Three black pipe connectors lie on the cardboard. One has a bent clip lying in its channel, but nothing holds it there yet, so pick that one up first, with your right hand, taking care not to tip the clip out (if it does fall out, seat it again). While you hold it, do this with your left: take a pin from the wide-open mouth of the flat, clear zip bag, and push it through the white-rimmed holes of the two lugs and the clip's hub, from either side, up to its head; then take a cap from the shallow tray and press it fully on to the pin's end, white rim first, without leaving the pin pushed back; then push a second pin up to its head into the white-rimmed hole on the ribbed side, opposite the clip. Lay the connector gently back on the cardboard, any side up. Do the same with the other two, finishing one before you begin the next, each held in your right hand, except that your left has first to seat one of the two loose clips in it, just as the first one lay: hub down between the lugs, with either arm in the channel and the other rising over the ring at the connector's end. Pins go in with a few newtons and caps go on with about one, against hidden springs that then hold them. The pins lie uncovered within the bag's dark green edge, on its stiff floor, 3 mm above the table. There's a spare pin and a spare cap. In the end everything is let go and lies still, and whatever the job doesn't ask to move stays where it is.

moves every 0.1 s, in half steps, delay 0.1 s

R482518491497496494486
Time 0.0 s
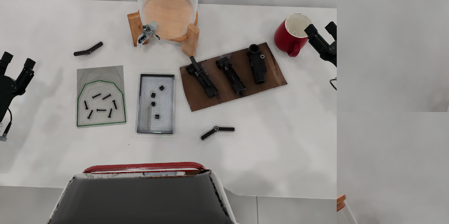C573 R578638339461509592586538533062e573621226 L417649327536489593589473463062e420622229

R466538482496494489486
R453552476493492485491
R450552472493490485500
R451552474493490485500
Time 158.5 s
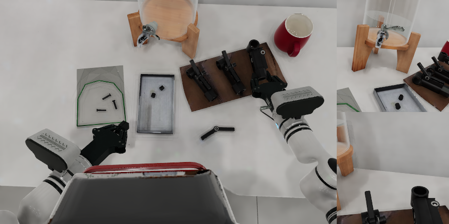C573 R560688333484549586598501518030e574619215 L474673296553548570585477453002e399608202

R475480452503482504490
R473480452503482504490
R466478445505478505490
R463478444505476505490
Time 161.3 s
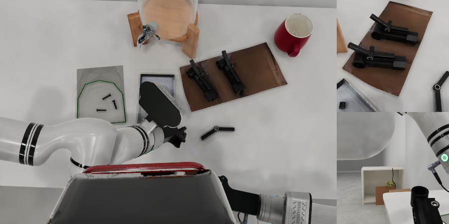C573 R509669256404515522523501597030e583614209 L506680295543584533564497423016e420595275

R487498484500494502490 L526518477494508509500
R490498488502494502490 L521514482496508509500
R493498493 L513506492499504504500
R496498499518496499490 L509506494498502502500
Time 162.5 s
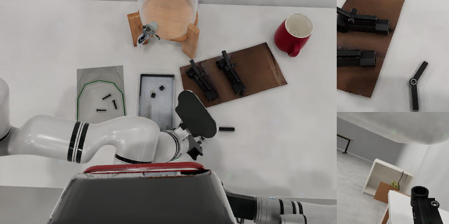C573 R506669253403514518511462592030e582615210 L516686287536590523554500416016e435597276

R498498500600486482490
R498498502598486482490
R498498502598486482490
R498498502599488484490
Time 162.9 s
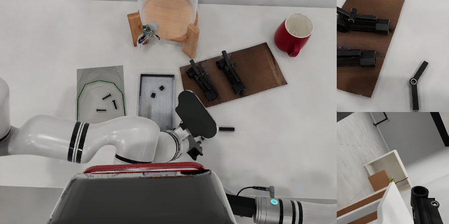C573 R506669253403515517492407535030e580615209 L515686287536590523554500416016e435597276

R498498502599488484490
R498498500598486482490
R498498500555492490490
R498498502510500498490e487504496
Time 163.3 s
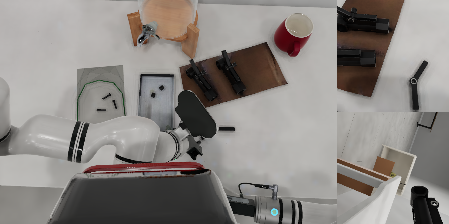C573 R506669253403514518481407469030e579616208 L515686287536590523554500416016e435597276

Re489504498
hold
hold
hold
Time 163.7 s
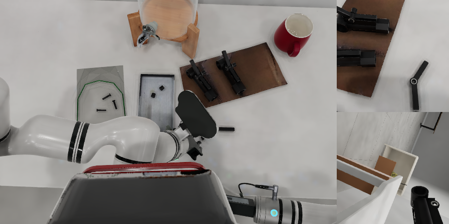C573 R506669253403515518480409465030e577616207 L515686287536590523554500416016e435597276

L511512506
L521524515
L531530515
L533528512
L530524511
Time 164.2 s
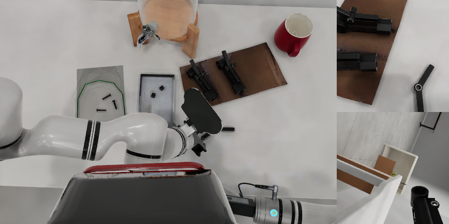C573 R506669254403514518480409465030e577616207 L519691290535591524554501416016e439599275

L521516506
L517512503
L515514503
L513514504
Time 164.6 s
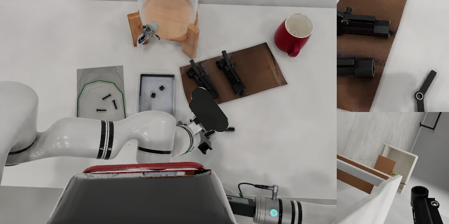C573 R506669254403514518480409465030e577616207 L522695292535591523554501416016e444600274

L511510502
L508510501e513496502
L506514501e512496500
L504508501
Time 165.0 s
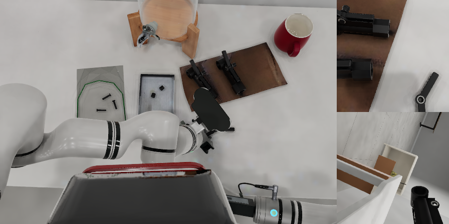C573 R506669254403514518480409465030e577616207 L524697293535591523555500416016e446600273

L502506500
L502506500
L502506500500500500484
L502502498500500500484
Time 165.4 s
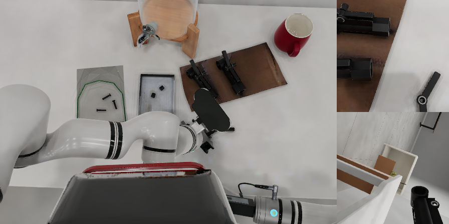C573 R506669254403514518480409465030e577616207 L524699293536590523554500416016e447600273

L502500498500500500492
L502500500500500500492
L502500500500500500492
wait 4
L500488498
L497474496498500498492
L481452487489500496492
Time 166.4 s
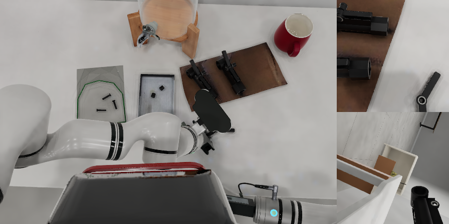C573 R506669254403514518480409465030e577616207 L524697292536591523554500416009e445599273

L460438481481498493492
L440430470474496490492
L426426461468494490492
L421426457465494488492
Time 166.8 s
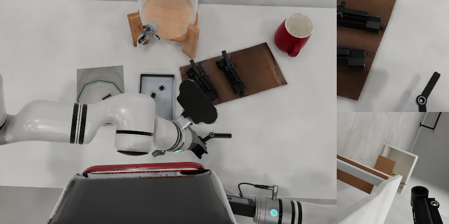C573 R506669254403514518480409465030e577616207 L519686286541591511554486417009e435594278

L421424457463492488492
L423426457463492488492
L425426455463492486492
L433438453463492488492
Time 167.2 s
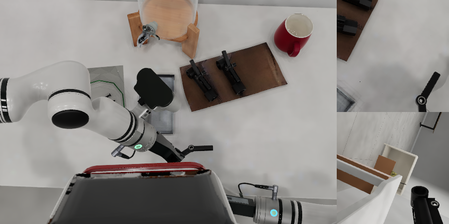C573 R506669254403514518480409465030e577616207 L505670275549587488552460425009e413584278

L440450450461492489492
L458466447461494487492
L466482449461492489492
L483494448461494489492
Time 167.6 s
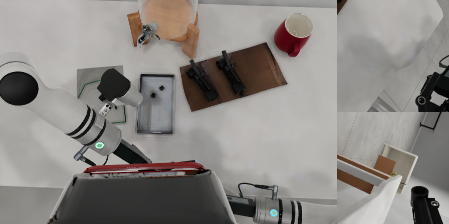C573 R506669254403514518480409465030e577616207 L494660264557575468549437440009e399583270

L490502447461494487492
L496506444461494487492
L497506448465496488492
L500502464476498492492
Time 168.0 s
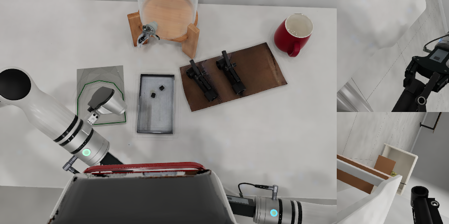C573 R506669254403514518480409465030e577616207 L490660252565557450543418463009e398592263

L501500471481498493492
L499502474482498493492
L499504472483498495492
L500502478485498495492
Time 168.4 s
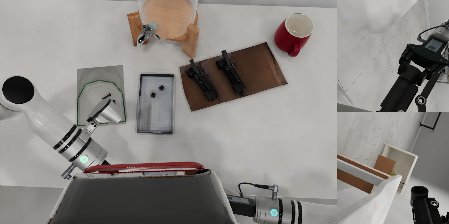C573 R506669254403514518480409465030e577616207 L490660246568547444540412475009e399597260

L499502484487498494492
L499502484489498496492
L499500482489498498492
L499500484489500496492
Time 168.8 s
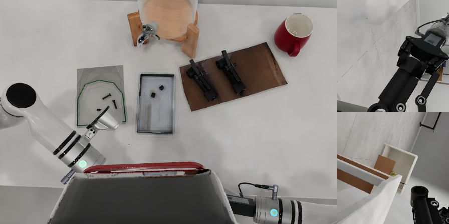C573 R506669254403514518480409465030e577616207 L490661243570540441537409482009e401600259

L500502488491500496492
L501500492
L501500496
hold
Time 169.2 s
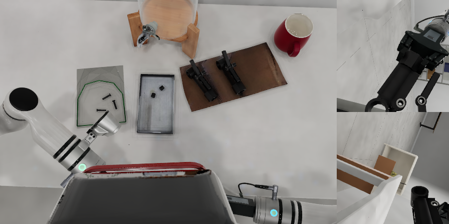C573 R506669254403514518480409465030e577616207 L490661241571535439535407488009e402603258

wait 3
L492506499
L484510499
L481514497
L481516497498502500492
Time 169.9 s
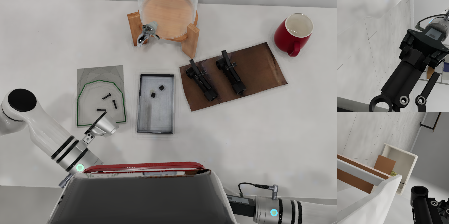C573 R506669254403514518480409465030e577616207 L488662241571535439535407488009e402603257

L489510498
L498506498
L500508502
L501512504
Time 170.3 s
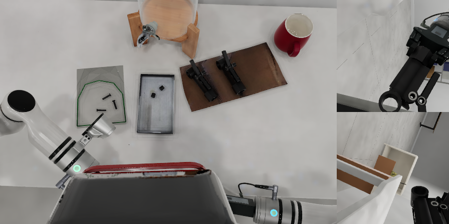C573 R506669254403514518480409465030e577616207 L486664241571534439535407488009e403604257

L503510504
L502510502
L500510502
L500508502
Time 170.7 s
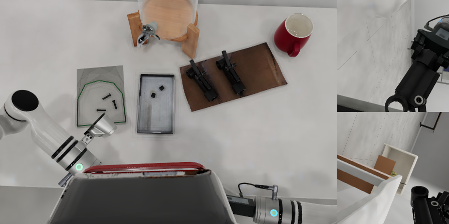C573 R506669254403514518480409465030e577616207 L486666241571534439535407488009e405605258

L500506502
L500504502
hold
hold
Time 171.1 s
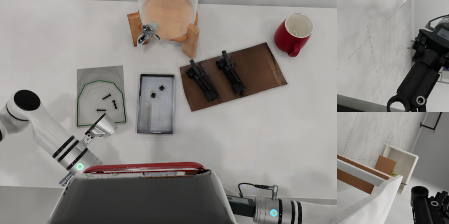C573 R506669254403515518480409465030e577616207 L486667241571534438535407489009e407605258

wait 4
L500504502
L498504500
L498504500
hold
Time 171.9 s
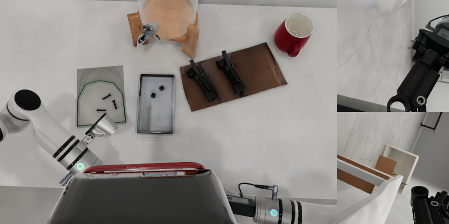C573 R506669254403515518480409465030e577616207 L486667242571534438534407488009e407605258

hold
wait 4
L500500500500500500514
L500500500500500500511
L500500500500500500507
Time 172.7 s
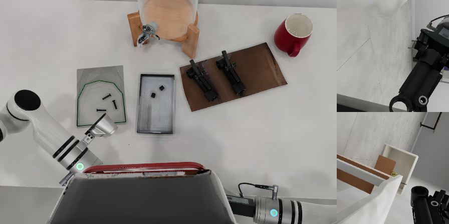C573 R506669253403514518480409465030e577616207 L486668242571534438535407488015e407605258

R502508502
R502508502
R502506502
R502504502
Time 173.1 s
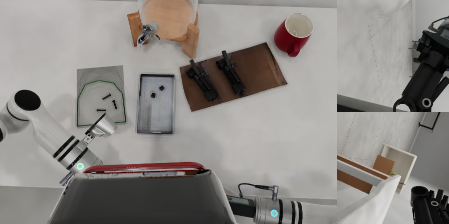C573 R506668253403514518481408465030e577616207 L486668242571535438535407488019e407605258

R502504502
R502506502 L495496505
R502506502 L490492510
R502506502 L483490517
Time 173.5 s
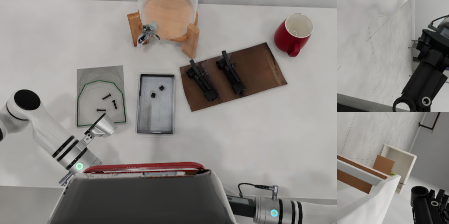C573 R506668253403513518481409464030e577616207 L486668242571534438535407488019e407605258

R502506502 L479488520
R502506502 L476492525505502503500
R502506502 L473494531509504503500
R502506500 L467504545517512505495
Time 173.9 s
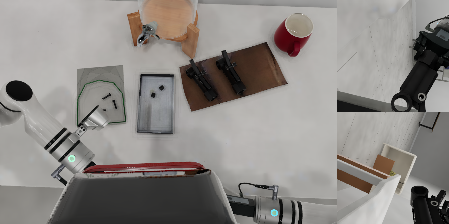C573 R506669253403514518481409465030e577616207 L482666246570536438535407486019e406603261

R500504500 L465514551524516510495
R498502523498506500490 L466518559530520511500
R494502548496510503490 L462520562532522510500
R492500569497514505490 L466518559530520509500
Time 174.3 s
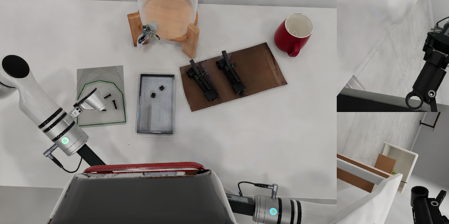C573 R506669256403514520480408466030e577617208 L475668256560550437537414466014e408597267

R489500575497516505490 L471516552526516510500
R491500565496514503490 L475512543520512509500
R491500565496514503490 L475512541521514506500
R490500571496516503490 L472514546524516508500
